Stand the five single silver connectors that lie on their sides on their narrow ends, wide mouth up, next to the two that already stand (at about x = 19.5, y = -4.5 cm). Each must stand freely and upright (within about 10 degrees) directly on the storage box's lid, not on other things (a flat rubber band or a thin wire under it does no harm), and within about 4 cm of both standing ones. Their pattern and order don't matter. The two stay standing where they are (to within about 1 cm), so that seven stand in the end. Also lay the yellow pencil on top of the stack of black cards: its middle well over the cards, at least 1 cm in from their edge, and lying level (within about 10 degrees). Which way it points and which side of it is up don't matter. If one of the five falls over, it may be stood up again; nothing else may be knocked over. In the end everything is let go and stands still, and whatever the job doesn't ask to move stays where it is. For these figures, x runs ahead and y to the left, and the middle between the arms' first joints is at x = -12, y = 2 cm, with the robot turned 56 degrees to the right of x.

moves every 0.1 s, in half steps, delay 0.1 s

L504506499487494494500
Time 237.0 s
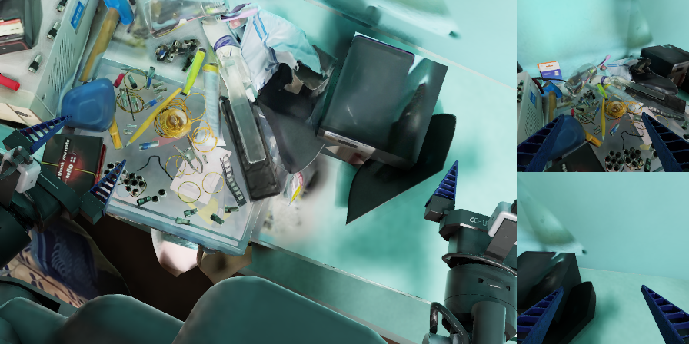C578 R588722298526526593596501473104e554714170 L448722311562525574577501436104e382663210

L507512495472488487500
L511512494467488484460
L511512494469488484460
L511514494469490486460
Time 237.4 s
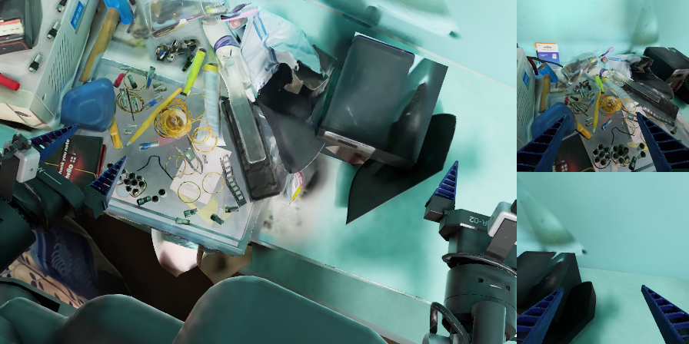C578 R588722298526526593596501473104e554714170 L449725310559533574581482444081e381661211

L511514494467490486460
L511514494467490486472
L511514494467490486488
L511516494467490486500
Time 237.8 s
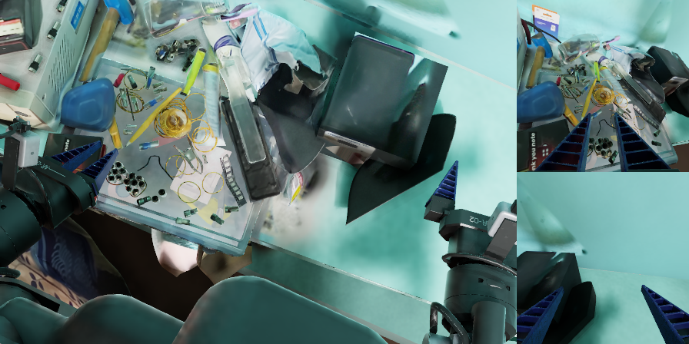C578 R588722298526526593596501473104e554714170 L451728309557545569582461458032e378658216

L513516495467490486500
L513516495467490486500
L513516495466490489500
L513518495467490491500
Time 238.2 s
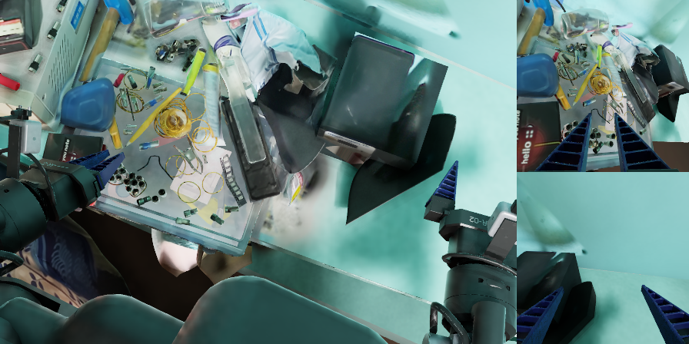C578 R588722298526526593596501473104e554714170 L452732308556556561580444477032e376656224

L516518496467490491500
L513518495466490493500
L509518497465488498500
L509518497466488500500
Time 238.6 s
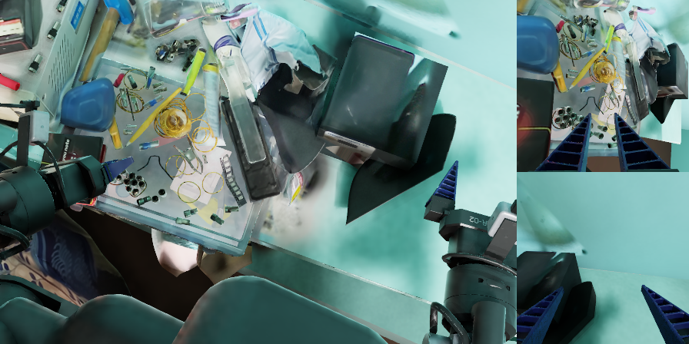C578 R588722298526526593596501473104e554714170 L455737306555567549577437500032e374655234

L513516495468488501500
L511514494468486505500
L510514492467486508500
L513510489469486509500
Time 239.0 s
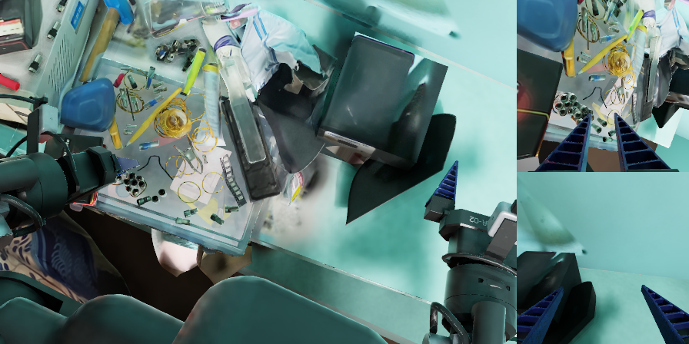C578 R588722298526526593596501473104e554714170 L456741304548580536577442525032e374656245

L510508488470486511500
L510506486471486515500
L508506487473486518500
L507504483476486521500
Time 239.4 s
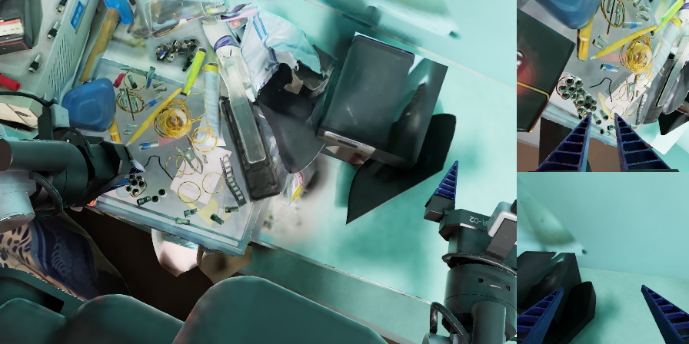C578 R588722298526526593596501473104e554714170 L458743301537591522578457546032e376657259

L505502483479484525500
L507498483484486525500
L509496484489490523500
L510496488492492518500
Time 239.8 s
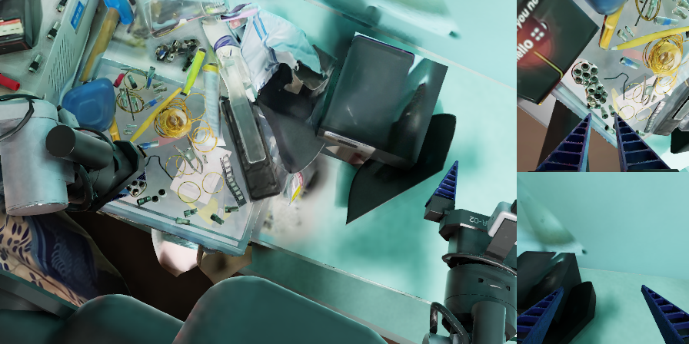C578 R588722298526526593596501473104e554714170 L458744297517598511577480561032e382659275

L508498493495496508500
L505498496498494507500
L499500492496492512500
L505498490496492512500
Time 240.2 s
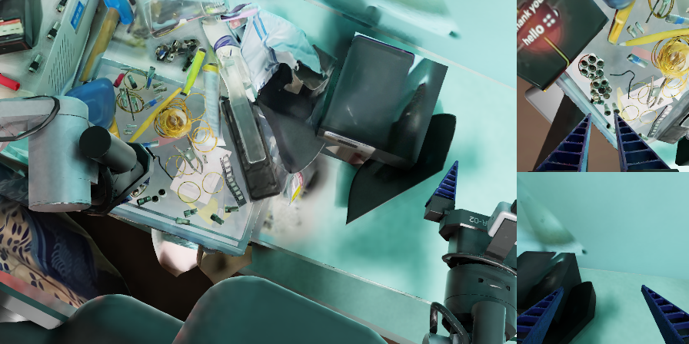C578 R588722298526526593596501473104e554714170 L458743295508599508575489565032e387666281

L503498490496492512500
L504500494497494510500
hold
Le503492508
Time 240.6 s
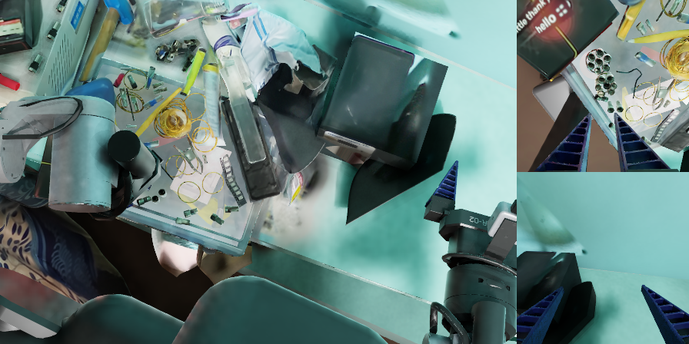C578 R588722298526526593596501473104e554714170 L459743293500600505572496569032e392671285

Le499488504
hold
hold
hold
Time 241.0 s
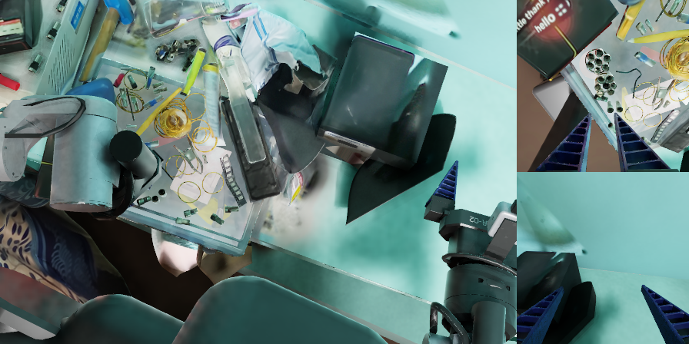C578 R588722298526526593596501473104e554714170 L459743293500600505572496569032e392671286

L500518500489498493500
L497534499479498489500
L492536503480494492500
L497530503490496497500
L500524500
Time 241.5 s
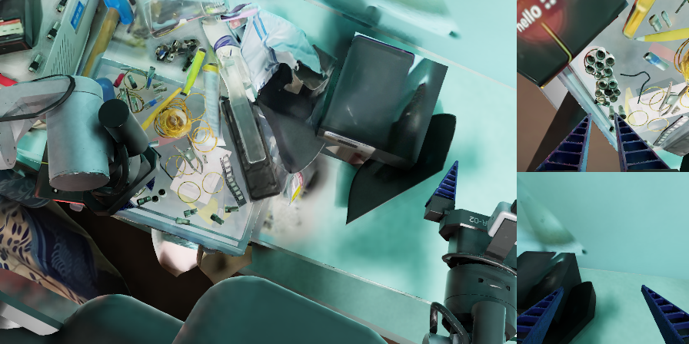C578 R588722298526526593596501473104e554714170 L459749293506600494571500570032e391671284

L499520496
L499512498
L501510497
L502512499
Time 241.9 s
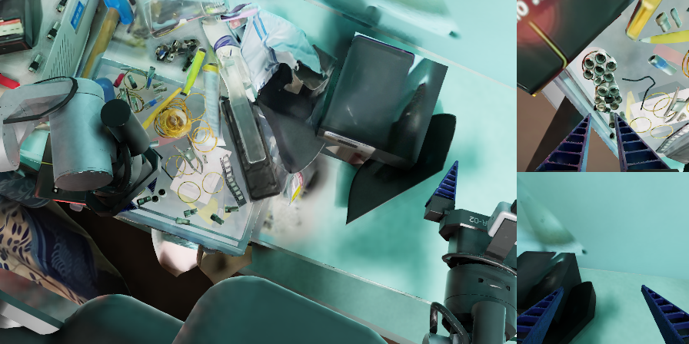C578 R588722298526526593596501473104e554714170 L459752293506600493571500571032e391673283

L499512498
L499512498
L499512498
L499508498
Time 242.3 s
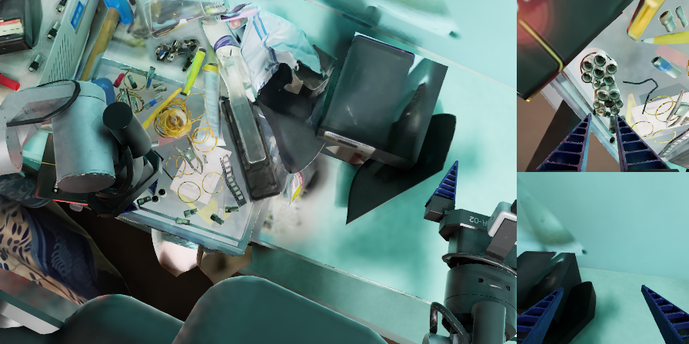C578 R588722298526526593596501473104e554714170 L459754293506600494571500571032e391674283

L500504500
L500504500
L500504500500500500468
L500502500500500500468
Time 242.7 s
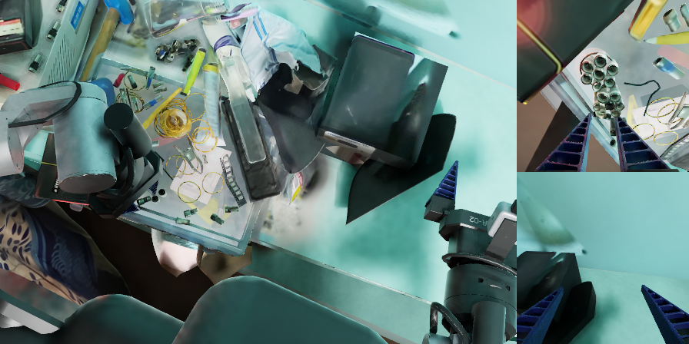C578 R588722298526526593596501473104e554714170 L459755293506600493571501571028e391675283

L500502500500500500477
L500502500500500500477
L500502500500500500477
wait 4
L496498495
L493494492
L491496488
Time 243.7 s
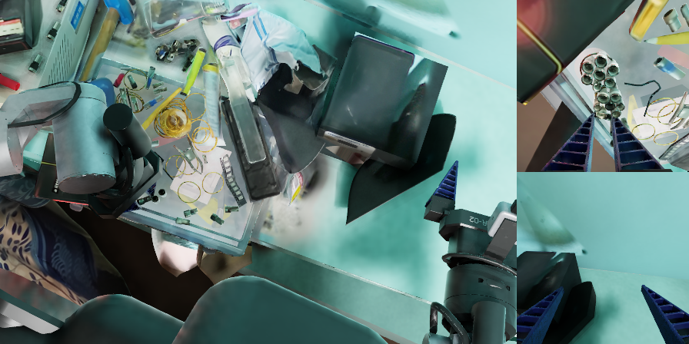C578 R588722298526526593596501473104e554714170 L459755293506600493571500571023e391675282

L495498491
L493498492
L493498492
L495498493
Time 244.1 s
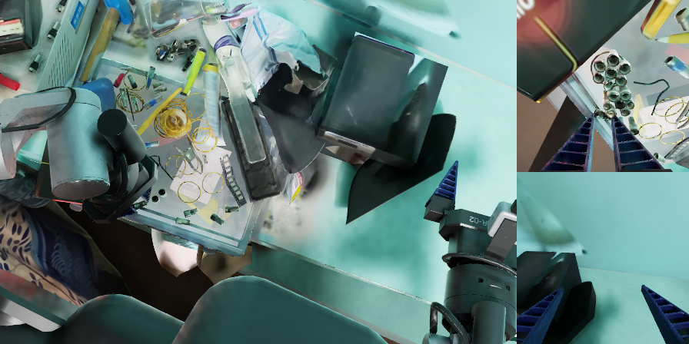C578 R588722298526526593596501473104e554714170 L457755291506600493571501571023e390673281

L496500495
L497502497
L497502499502500499514
L499500498502500499505
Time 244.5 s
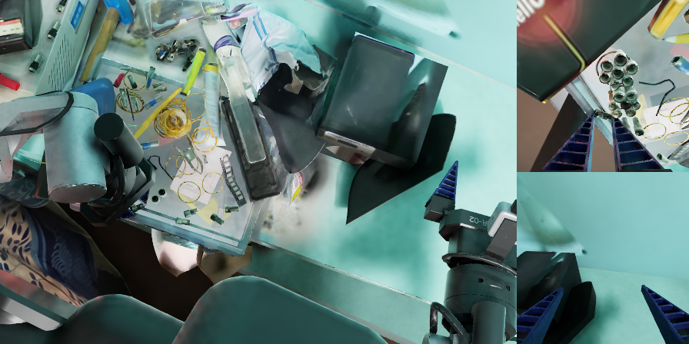C578 R588722298526526593596501473104e554714170 L457755290506600493571500571024e389672281

hold
hold
hold
hold
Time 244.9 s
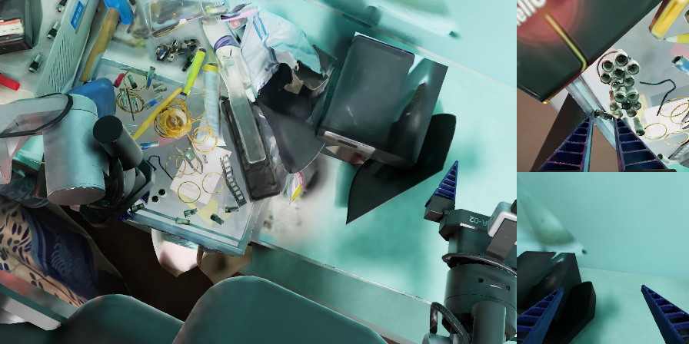C578 R588722298526526593596501473104e554714170 L456755290506600494571500571029e388672280

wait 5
L499480503
L499460503
L499466503499484498500
L501480502499468496500
L499490498497462497491
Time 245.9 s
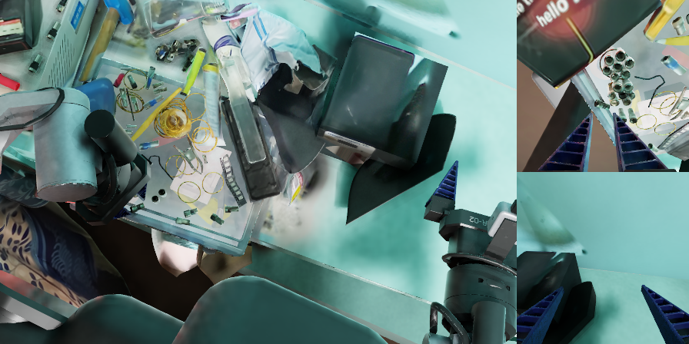C578 R588722298526526593596501473104e554714170 L456750290508600494564499577029e387667280

L499490498497460497491
L499490496497460497495
L499492496497462497500
L499494496496462495500
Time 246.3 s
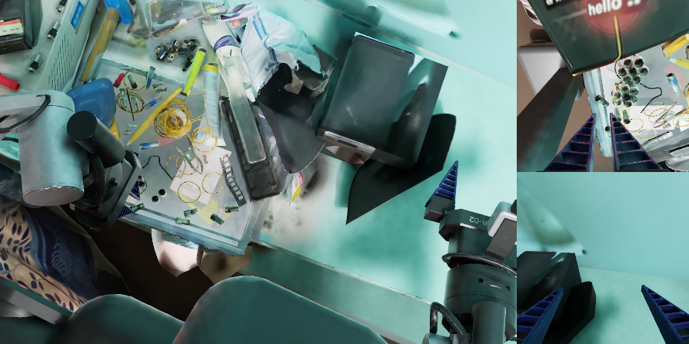C578 R588722298526526593596501473104e554714170 L456747290512599495539500592020e384664277

L497494499496462495500
L497496497494462494500
L497496497491462493500
L495498498492462495500
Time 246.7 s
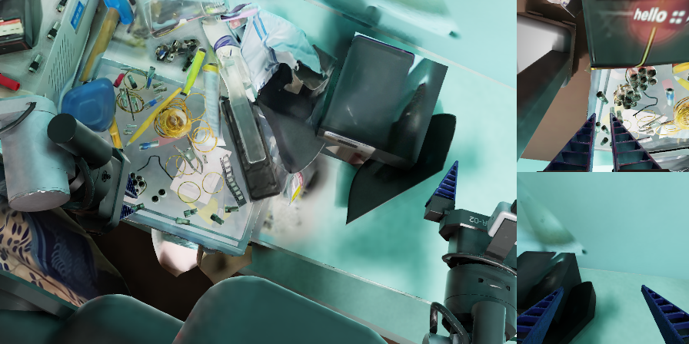C578 R588722298526526593596501473104e554714170 L456746290517598496511502599020e381661273

L496500499492462495500e487508469
L497502499495462493500e486512461
L497502497495460493500
L496502495498462494500
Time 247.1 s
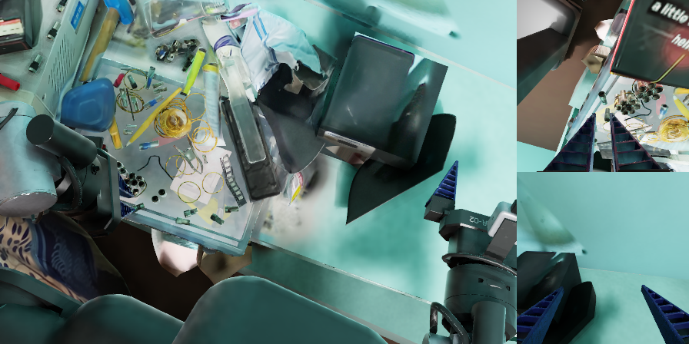C578 R588722298526526593596501473104e554714170 L455746290523597497483507598020e378661266

L497502497502462495500
L500500494501478496500
L502500493499494498500
hold
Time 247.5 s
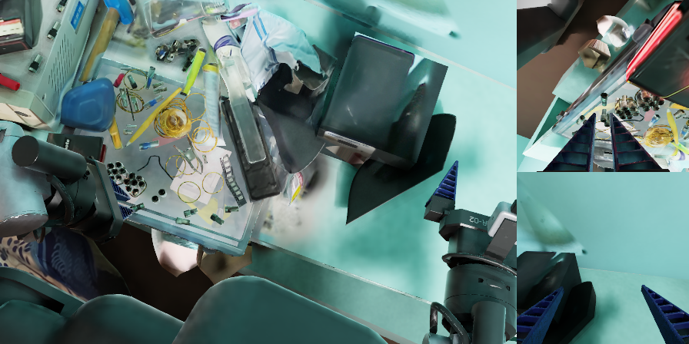C578 R588722298526526593596501473104e554714170 L455746290526597502463508593020e376663259

hold
hold
hold
L503510501502490499500
L505520502504478501500
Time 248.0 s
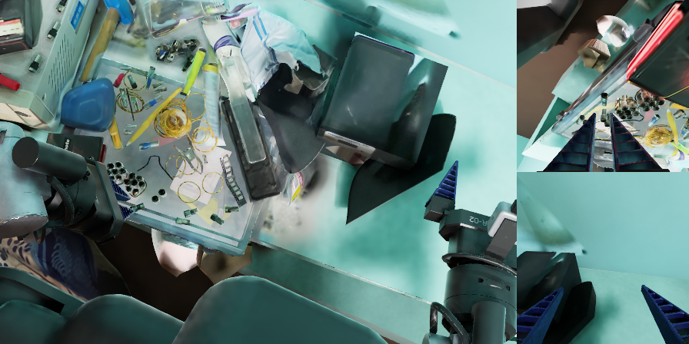C578 R588722298526526593596501473104e554714170 L455747290526597503462507592020e376664259

L505524496504484501500
L504522494504496501500
L501520497503498503500
L502512499
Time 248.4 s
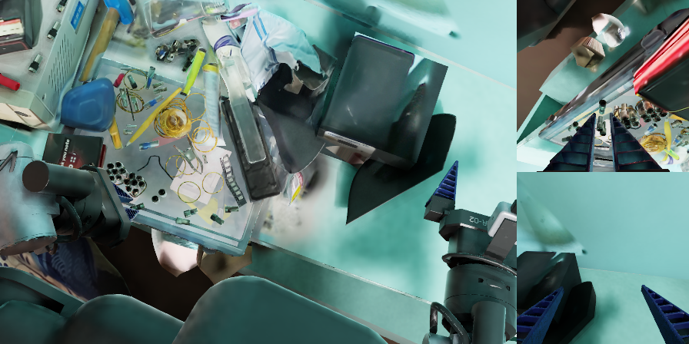C578 R588722298526526593596501473104e554714170 L455751290524597509454503589020e377669256

L502508499
L498510501503500501500
L498512501
L500512500503498501500
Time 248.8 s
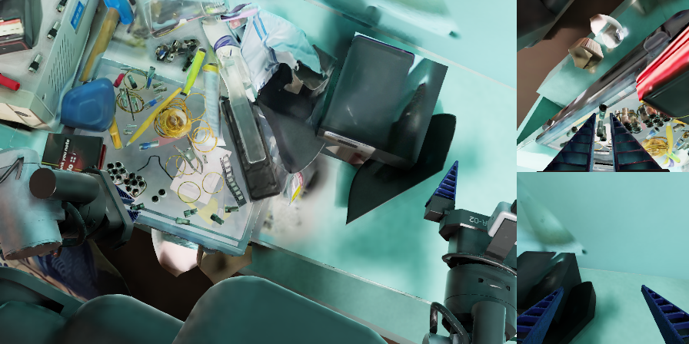C578 R588722298526526593596501473104e554714170 L456753290523597510453502589020e378672256

L499510503
L500508500
L498506501
L498504501502500499479
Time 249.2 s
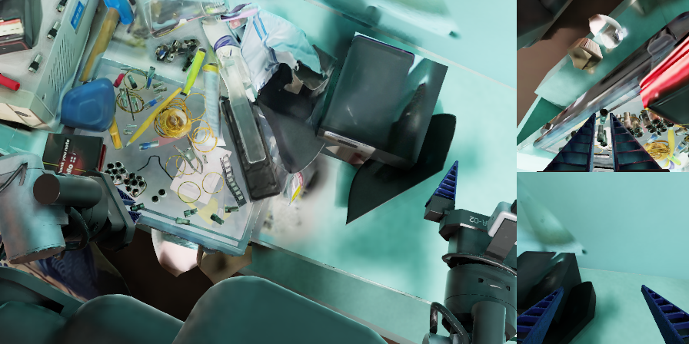C578 R588722298526526593596501473104e554714170 L456755290523597511453501588020e378674255

L498502501502500499479
L498502501500500500490
L498502501498500501490
L498500501498500501490
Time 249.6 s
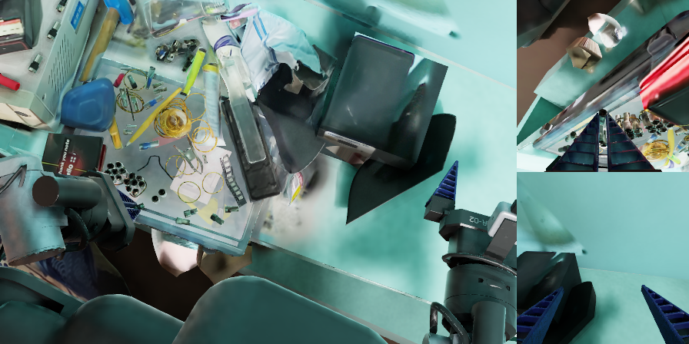C578 R588722298526526593596501473104e554714170 L456755290523596512453500588011e378674254

hold
hold
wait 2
L498476501495502498490
L500452500490502497490
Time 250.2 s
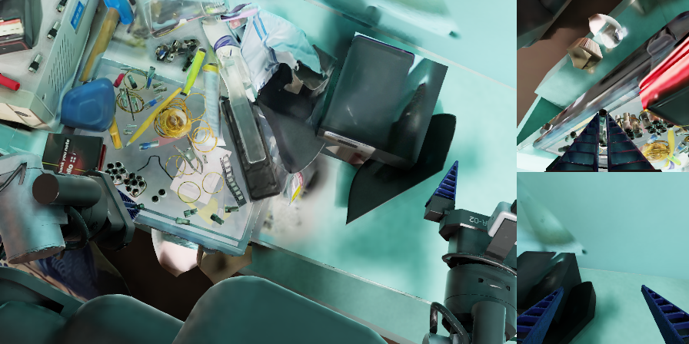C578 R588722298526526593596501473104e554714170 L455755289524597510453502588011e378672255

L505460509500518494490
L507480508509534490490
L503492508512534491490
L503492508514532491490
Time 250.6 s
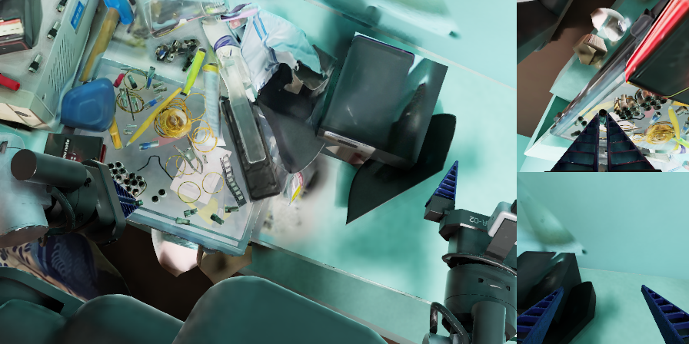C578 R588722298526526593596501473104e554714170 L456748291530595507469502595011e376664256

L504492505516532490490
L502494506517532489490
L502496506520530491490
L500496506521528493490
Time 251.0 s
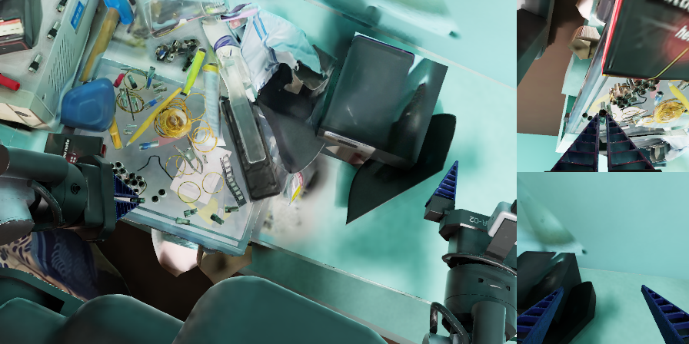C578 R588722298526526593596501473104e554714170 L457747292539592511493491599011e374659253

L501496504523528492490
L499496504525528493490
L499498503526524495490
L501498502528524496490
